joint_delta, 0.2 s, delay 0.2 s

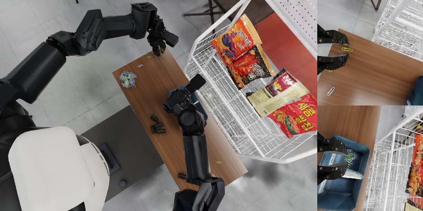R joints -71 -17 80 -79 -133 34 -72, 514 29 125, 33 8 -94, 14 -99 -3, 21. L joints -82 27 -122 -34 49 12 -55, 586 327 32, 6 -19 -98, -96 -28 -1, 21. Camera 303 -63 1002, 10 15 -98, 83 -56 0

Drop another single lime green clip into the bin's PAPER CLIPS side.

R509301465281440468497501 L508493502518500491494479
